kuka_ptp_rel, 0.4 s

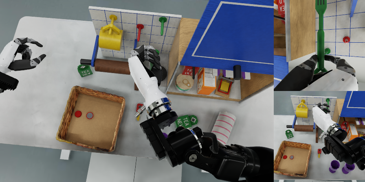R joints 55 -7 35 115 128 48 44, 454 -20 257, 88 -31 -35, 33 94 0, 10, tips -3 150 192, -4 164 211, -19 118 166, -41 124 160, -62 131 156. L joints -19 68 -41 -90 49 23 -16, 469 336 171, 53 -77 -35, 83 42 36, 24, tips 13 121 201, 14 165 216, 27 115 170, 49 119 164, 70 124 158. Camera 176 0 757, 32 3 -95, 13 -99 1

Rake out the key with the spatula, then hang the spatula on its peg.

R: PTP_REL {A1 4.34, A2 -0.60, A3 -7.83, A4 -7.03, A5 -0.75, A6 2.11, A7 -5.30}
R: GRIP(0.0)
L: GRIP(29.1)
